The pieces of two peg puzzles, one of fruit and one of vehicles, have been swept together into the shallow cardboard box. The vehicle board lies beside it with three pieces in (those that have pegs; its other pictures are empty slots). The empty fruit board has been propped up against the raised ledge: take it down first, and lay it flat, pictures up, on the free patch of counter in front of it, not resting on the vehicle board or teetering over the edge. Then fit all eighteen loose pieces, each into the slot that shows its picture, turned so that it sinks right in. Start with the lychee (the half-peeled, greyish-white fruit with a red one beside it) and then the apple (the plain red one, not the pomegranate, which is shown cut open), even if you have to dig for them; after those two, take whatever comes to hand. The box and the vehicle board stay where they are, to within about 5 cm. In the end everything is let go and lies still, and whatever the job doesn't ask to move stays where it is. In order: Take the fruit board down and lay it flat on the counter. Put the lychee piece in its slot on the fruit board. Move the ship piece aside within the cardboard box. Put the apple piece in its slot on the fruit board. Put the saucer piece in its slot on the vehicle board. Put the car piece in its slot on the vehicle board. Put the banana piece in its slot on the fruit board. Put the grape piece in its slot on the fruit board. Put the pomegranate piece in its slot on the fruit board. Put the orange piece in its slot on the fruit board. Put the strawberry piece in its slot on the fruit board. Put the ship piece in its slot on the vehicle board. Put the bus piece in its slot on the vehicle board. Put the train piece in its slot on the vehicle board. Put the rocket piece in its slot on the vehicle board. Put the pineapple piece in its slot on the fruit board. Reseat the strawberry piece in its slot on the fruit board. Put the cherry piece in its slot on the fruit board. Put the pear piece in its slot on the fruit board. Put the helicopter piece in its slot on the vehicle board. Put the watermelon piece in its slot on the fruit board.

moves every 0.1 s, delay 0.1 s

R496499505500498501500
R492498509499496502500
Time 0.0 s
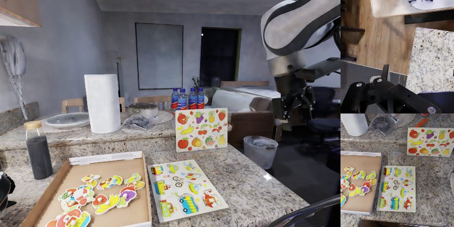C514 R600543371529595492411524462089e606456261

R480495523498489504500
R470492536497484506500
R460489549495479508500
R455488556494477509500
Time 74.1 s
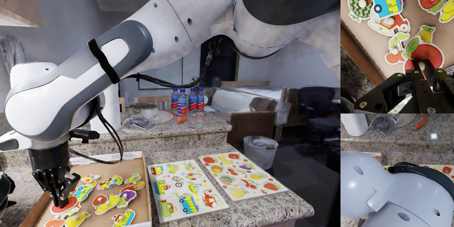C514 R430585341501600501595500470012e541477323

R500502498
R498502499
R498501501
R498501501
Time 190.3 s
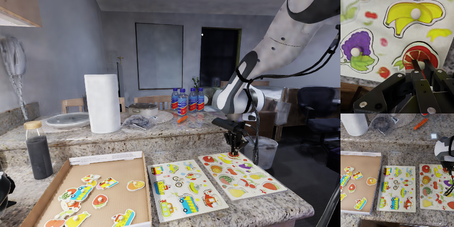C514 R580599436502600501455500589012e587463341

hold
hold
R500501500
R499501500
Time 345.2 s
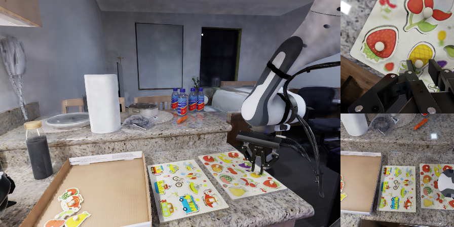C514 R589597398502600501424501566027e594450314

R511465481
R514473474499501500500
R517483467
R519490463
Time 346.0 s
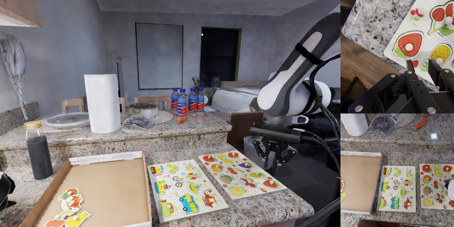C514 R595588387501600500425501566027e600448297

R504494493
R504495495
R504495495
R504495495
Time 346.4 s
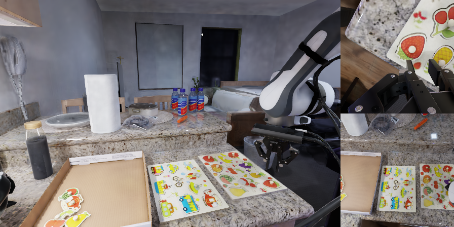C514 R595588386501600500425501566027e601448295

R503495496
R502496496
R501497498
hold
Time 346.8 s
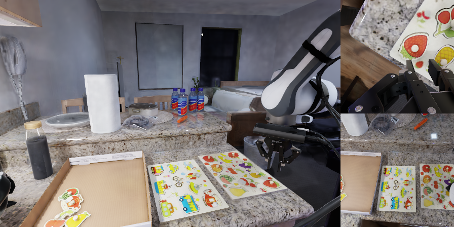C514 R596587385502600500424501565027e601448294

hold
hold
hold
hold
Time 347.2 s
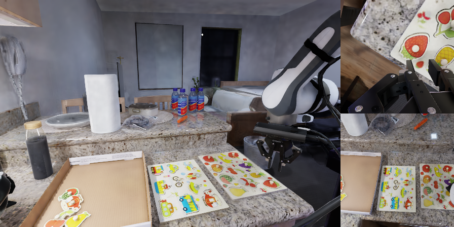C514 R596587385502600500424501566027e602448293

hold
hold
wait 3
R498506499500500499500
R497511497500500497500
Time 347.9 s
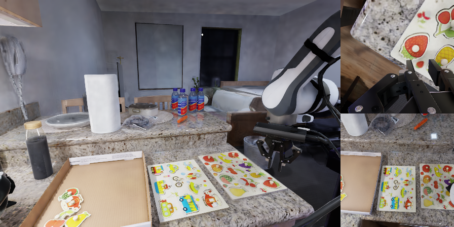C514 R597587385502600500425501566027e602448293

R495522495500499494500
R492531495501499493500
R493534498502499494500
R496534500502500497500
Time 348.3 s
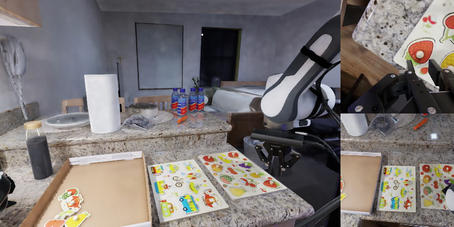C514 R596592383508600499425506565027e600448297

R499526503
R501519505
R501511505
R500505506
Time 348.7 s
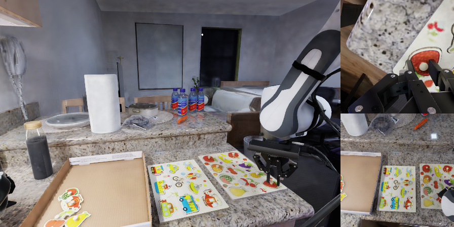C514 R595599382510600499425508566027e598448304

R499502506
R498501506
R498501506
R498501506
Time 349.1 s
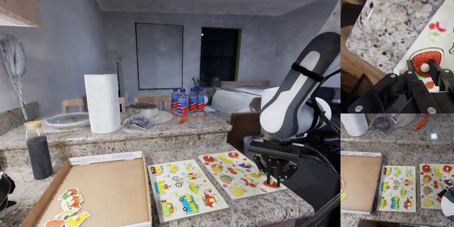C514 R595600382510600499425508566027e597449305

R499501505
R500501503
hold
hold
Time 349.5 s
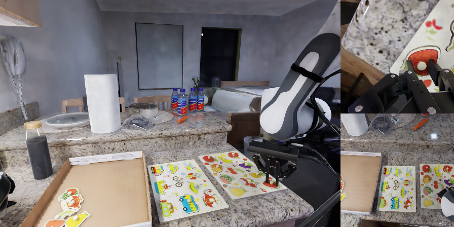C514 R595600383509600501425507566027e597449306

hold
hold
hold
R500499500500500500473
R500499500500500500473
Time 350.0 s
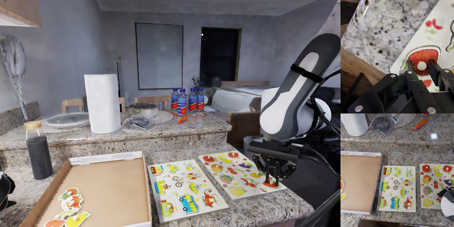C514 R595600383509600501425507566025e597449306

R500500500500500500476
R500500500500500500487
R500500500500500500488
R500500500500500500488
